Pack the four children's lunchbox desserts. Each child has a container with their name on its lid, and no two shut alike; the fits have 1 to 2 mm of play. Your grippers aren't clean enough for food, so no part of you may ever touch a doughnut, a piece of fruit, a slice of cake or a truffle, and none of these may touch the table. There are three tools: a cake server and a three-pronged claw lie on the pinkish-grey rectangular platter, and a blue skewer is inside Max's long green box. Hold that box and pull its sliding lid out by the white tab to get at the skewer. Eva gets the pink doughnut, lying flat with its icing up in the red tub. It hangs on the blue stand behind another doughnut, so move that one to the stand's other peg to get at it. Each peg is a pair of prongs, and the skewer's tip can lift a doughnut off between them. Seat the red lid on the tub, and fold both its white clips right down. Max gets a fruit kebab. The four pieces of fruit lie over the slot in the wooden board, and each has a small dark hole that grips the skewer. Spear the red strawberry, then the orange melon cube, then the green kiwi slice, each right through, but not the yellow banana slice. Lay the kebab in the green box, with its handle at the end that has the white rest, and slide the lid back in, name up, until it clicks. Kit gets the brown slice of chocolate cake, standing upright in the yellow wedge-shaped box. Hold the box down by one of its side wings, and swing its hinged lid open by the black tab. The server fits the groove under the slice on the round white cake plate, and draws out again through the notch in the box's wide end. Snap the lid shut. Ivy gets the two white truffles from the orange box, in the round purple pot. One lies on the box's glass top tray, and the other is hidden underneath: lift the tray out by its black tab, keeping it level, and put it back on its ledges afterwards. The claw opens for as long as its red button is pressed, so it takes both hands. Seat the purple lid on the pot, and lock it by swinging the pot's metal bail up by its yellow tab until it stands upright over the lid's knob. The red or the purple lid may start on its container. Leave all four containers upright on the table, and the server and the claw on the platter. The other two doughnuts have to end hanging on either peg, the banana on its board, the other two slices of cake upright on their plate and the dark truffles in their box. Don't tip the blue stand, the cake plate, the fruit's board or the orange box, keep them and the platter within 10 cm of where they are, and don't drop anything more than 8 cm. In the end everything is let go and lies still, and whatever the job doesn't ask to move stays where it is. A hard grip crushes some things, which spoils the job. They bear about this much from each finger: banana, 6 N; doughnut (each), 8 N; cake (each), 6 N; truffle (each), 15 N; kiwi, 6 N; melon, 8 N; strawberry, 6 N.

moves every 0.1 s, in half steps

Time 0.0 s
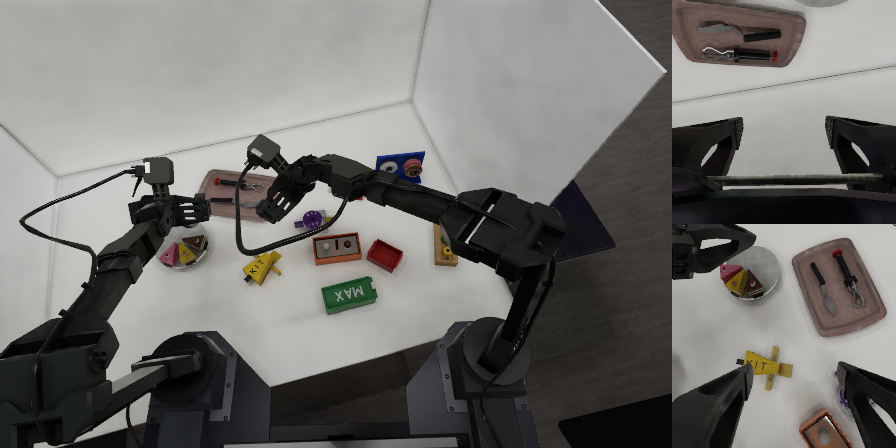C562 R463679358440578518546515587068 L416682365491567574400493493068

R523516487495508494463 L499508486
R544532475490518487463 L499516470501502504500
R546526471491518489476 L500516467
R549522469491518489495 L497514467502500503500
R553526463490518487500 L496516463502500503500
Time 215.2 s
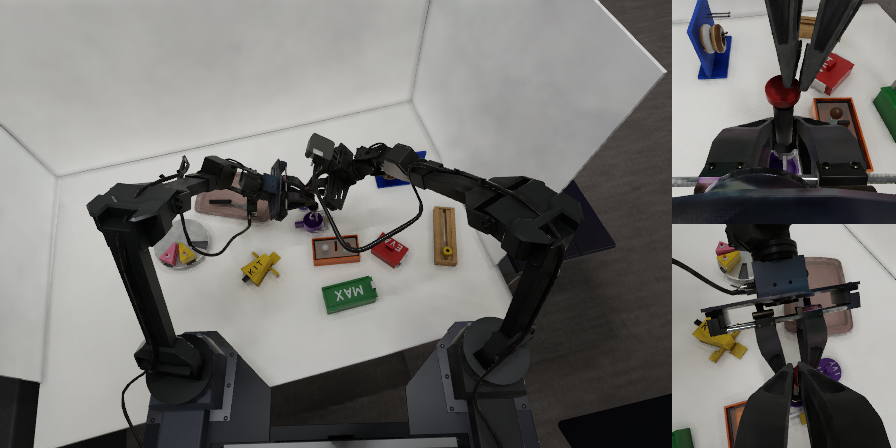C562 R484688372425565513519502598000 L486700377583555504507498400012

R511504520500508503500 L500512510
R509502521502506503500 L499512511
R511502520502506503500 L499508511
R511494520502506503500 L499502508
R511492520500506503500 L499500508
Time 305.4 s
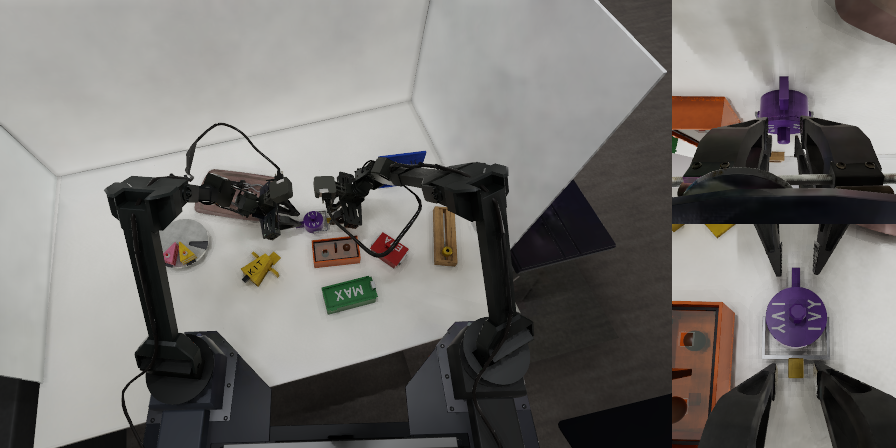C562 R496729376447584492488502599027 L474726373571570509487501599024

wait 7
R500508500500500500494 L500508500
R501514502500500500494 L502518499499498498500
R501518502 L502522499
R500522497 L500520500
R500524497 L498516501
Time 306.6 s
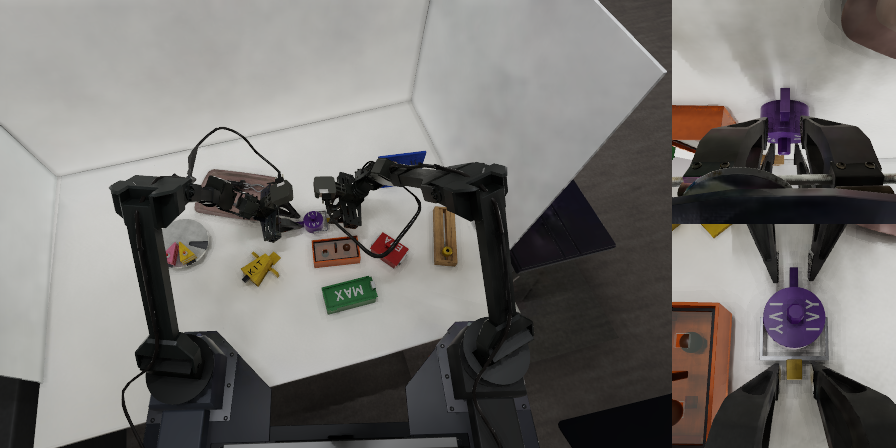C562 R496729376446584493489501599022 L474729373571569509486501599024

R503526498 L498518501
R502528499 L498516501
R502526499 L500516500
R502520499 L501508502
R500514500 L500504500
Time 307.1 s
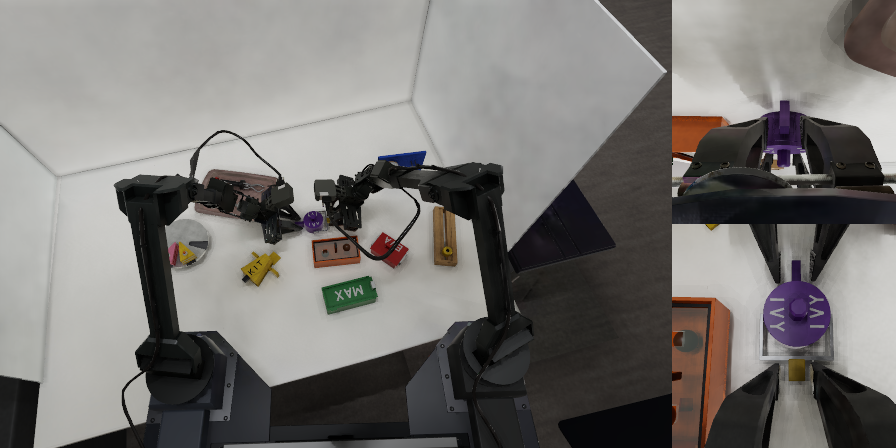C562 R496732376447584493489501599022 L474731373571569509486501599024

R500512500
R503512500
R502512499
R500508500
R500504503
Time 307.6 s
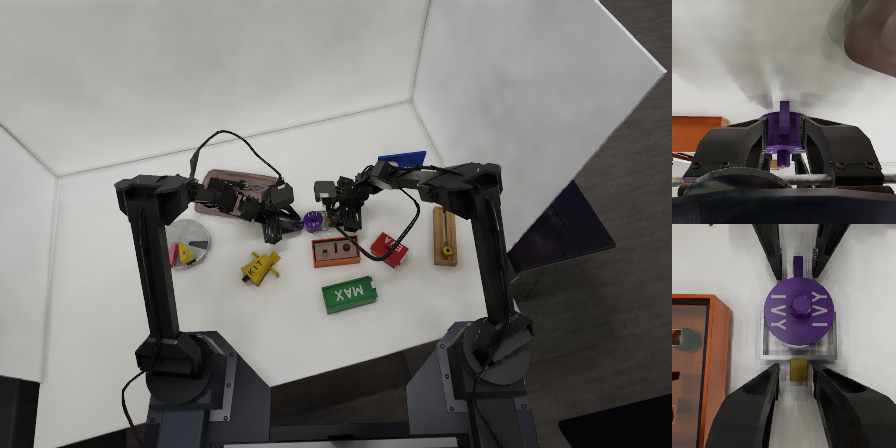C562 R496733375447584492489502599022 L474731373571569509486501599024

hold
hold
hold
hold
R500500500500500500488 L501500502500500500476
R500500500500500500488 L500502500499500498476
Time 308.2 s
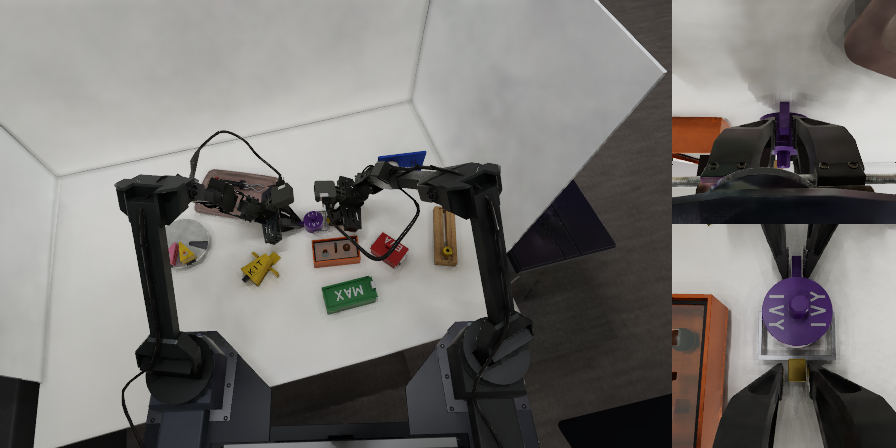C562 R496733376447584492489502599015 L474732373571569509486501599009

R500500500500500500494 L500500500500500500490
L500500500500500500494
L500500500500500500494
L499500498500500500494
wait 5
R499488498501498502500
R497472500501498504500
R492460499
R484450500501498507500
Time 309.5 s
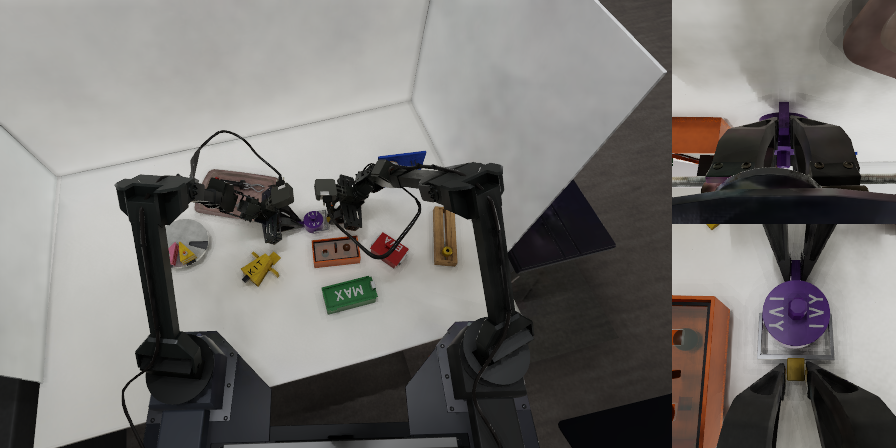C562 R496731376446584492488502599013 L474732373572569509487501599007

R477448500501498507500
R470450498501500507500
R466456496501500507500
R461458495502498506500
R461464495502498506500
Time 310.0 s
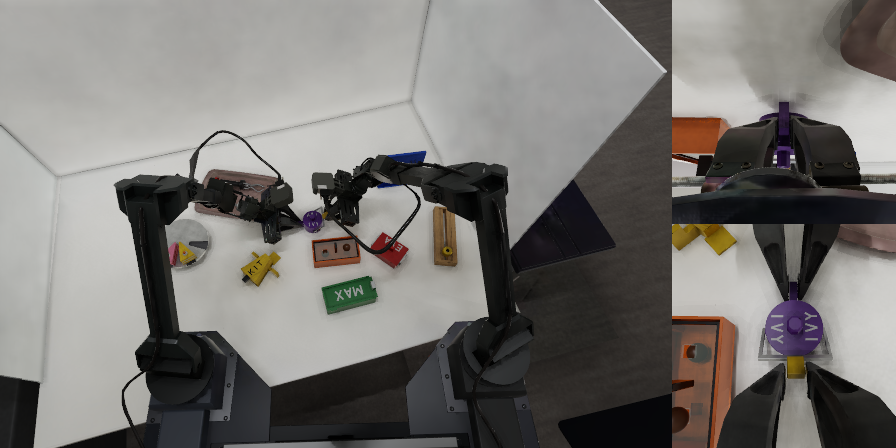C562 R493726376444582491489503599013 L474732374572569509486501599007

R465470495504498505500 L506500498
R465474492504498505500 L504500499
R463474491502498506500 L503498498
R460474491502496506500 L503500498
R457478488502496506500 L504498499
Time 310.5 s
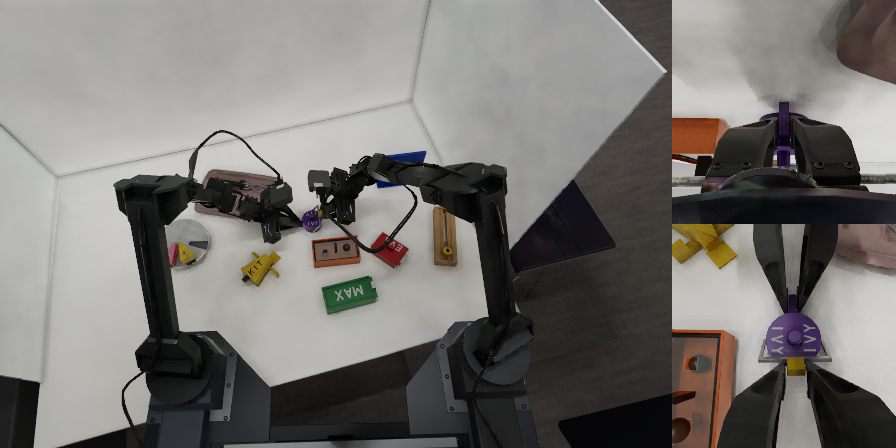C562 R491724376442581491489503599013 L473732374571569510485501599007

R458478490502498506500 L503498498
R466484489 L506500498
R474486490 L503500498
R483488491 L503500498
R486490496 L505500496
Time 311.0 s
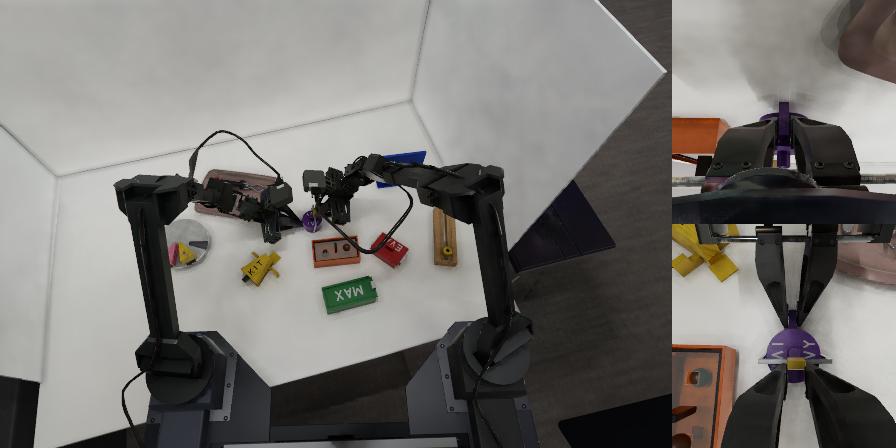C562 R488723376441580492488502599010 L474732374571569510486501599007

R487490493
R487488493
R488490494
R492490499
R494492499
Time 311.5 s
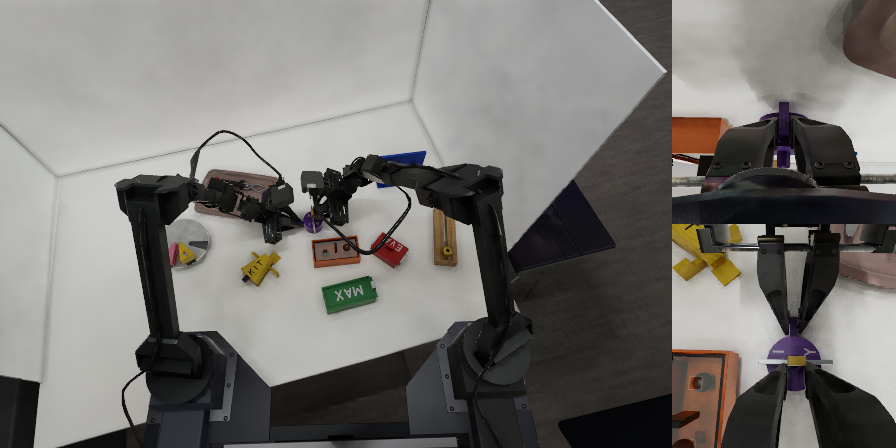C562 R486723375441580491488502599010 L474732373571569509487501599007

R497494502
R496494501
R497494500
R497496500
hold
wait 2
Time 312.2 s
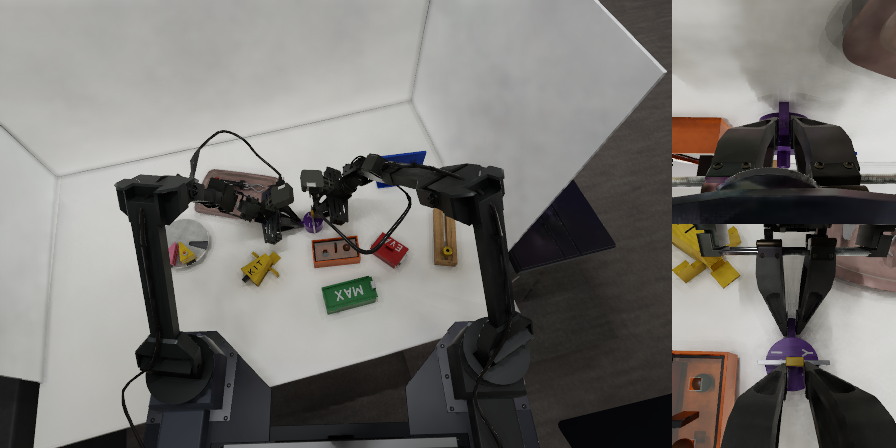C562 R486722375441580492488501599010 L474732373571569509486501599007

R499500498500498500520 L497500502500498500524
R499500498500498500520 L497500500500500500524
R500502500500500500511 L498500501500500500517
R508504504
R527484512
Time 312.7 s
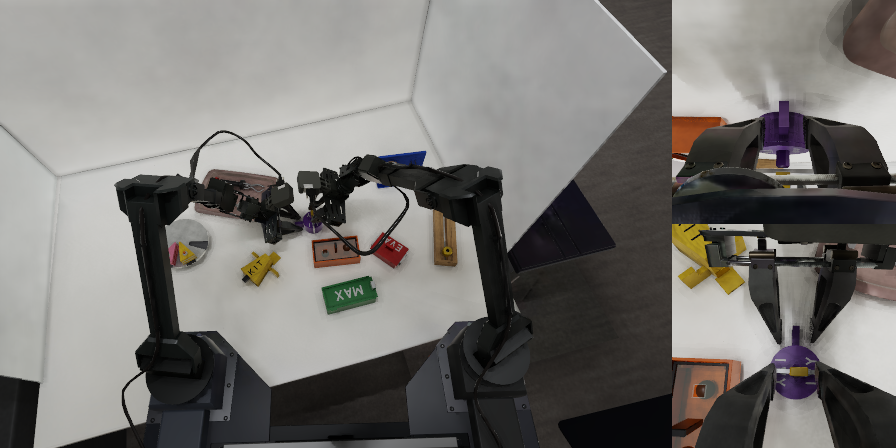C562 R484721374440580491486501599029 L474732373572569509486501599030

R543462512
R564450513 L493466498
R581452512 L489432496
R580460511 L469418496
R571468510 L448424498
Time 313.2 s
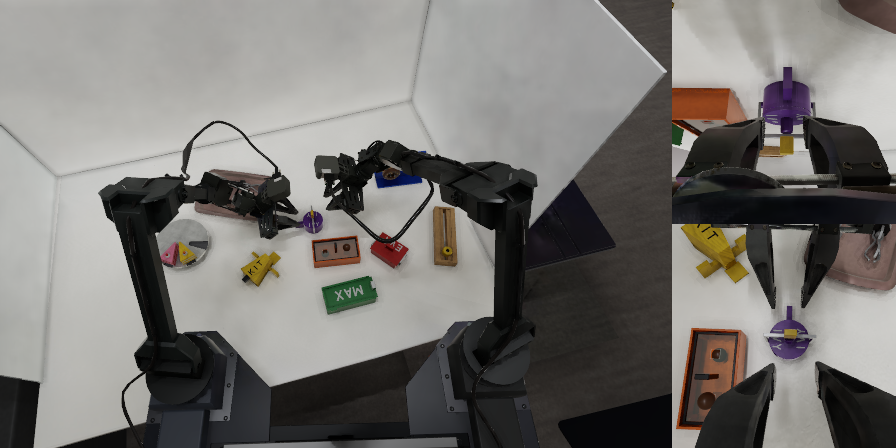C562 R496709377440579492487500599029 L472721372572569508488501599030

R563478506 L439438497
R547490501 L456458499
R528500500 L465468497
R516508498 L468474495
R513510497 L466472499
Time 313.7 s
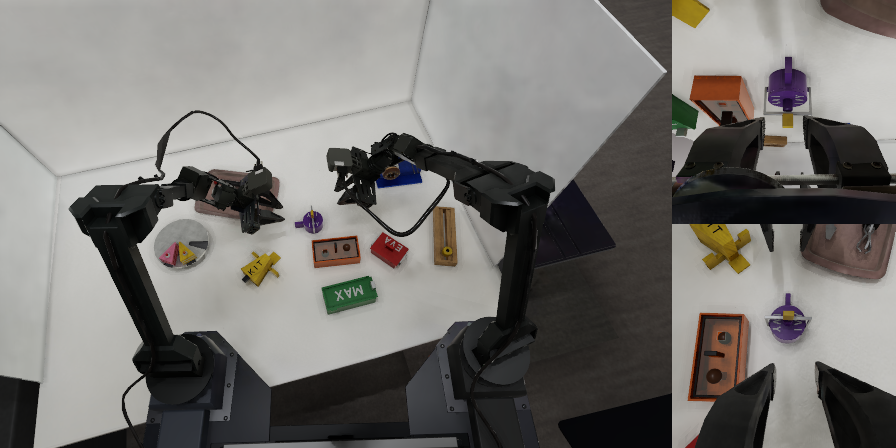C562 R501706378440579492488500599029 L464713371572569508488501599030

R512512496 L467476500
R513512497 L473480501
R513510497 L477484500
R510508500 L480486501
R506506501 L480488501
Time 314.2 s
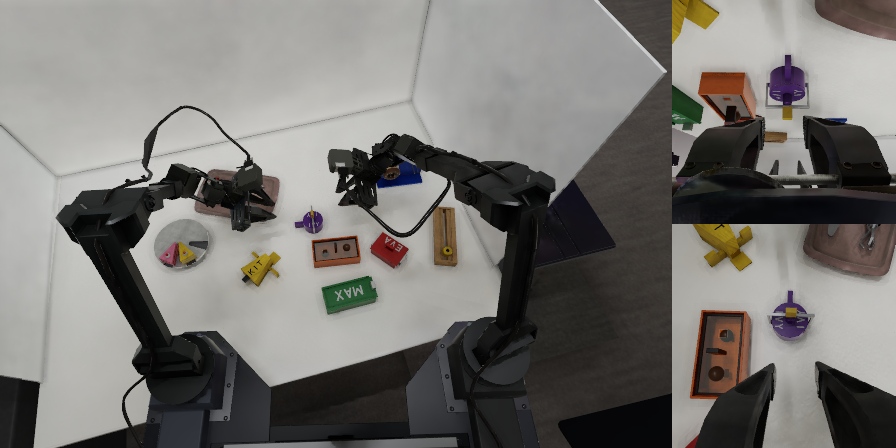C562 R502706377440580492488501599029 L460709370572569508488501599030

R504506499 L480488501
R502506499 L480488503
L484492502
L488496504
R500504497 L491498505
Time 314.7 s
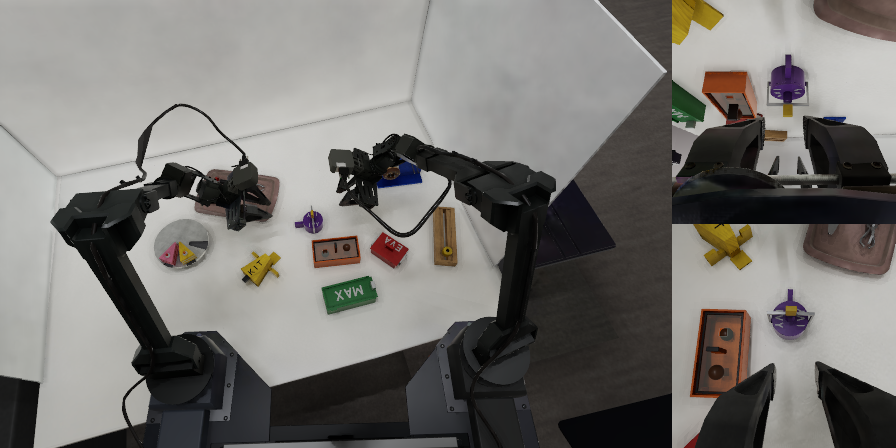C562 R503706377440580492488501599029 L458707370572569508488501599030

L492500503
L494498505
L492498503
L494498505
L497500502
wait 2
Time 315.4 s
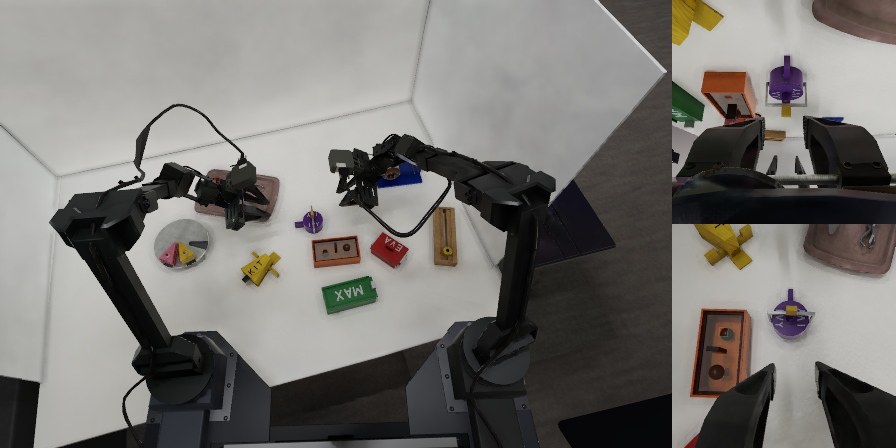C562 R503707377440580492488501599029 L457707370572569509487501599030

hold
hold
hold
hold
hold
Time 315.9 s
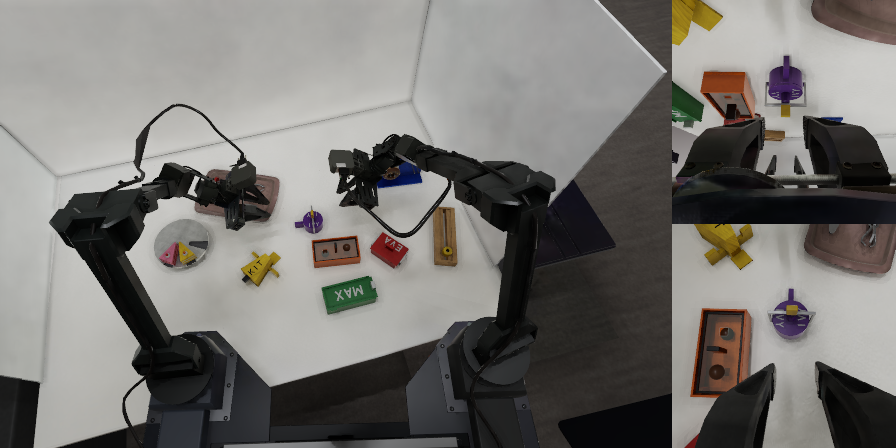C562 R503707377440580491488501599029 L457707370572569509487501599030

hold
hold
hold
hold
hold
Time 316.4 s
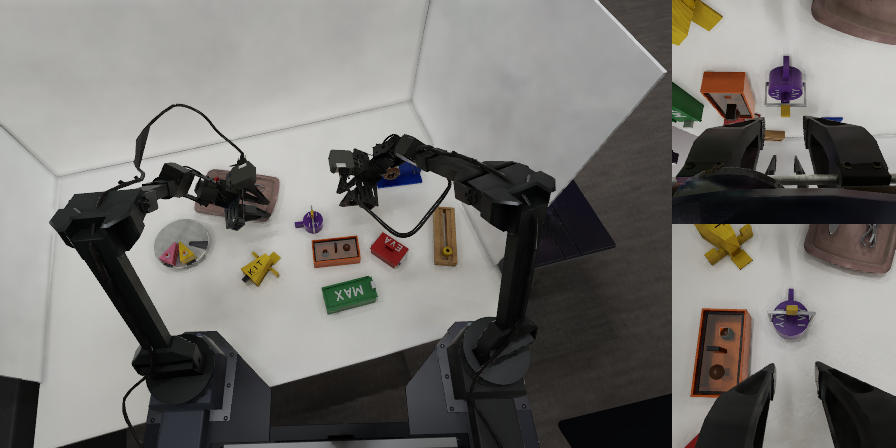C562 R503707377440580491488501599029 L457707371572569509487501599030

done
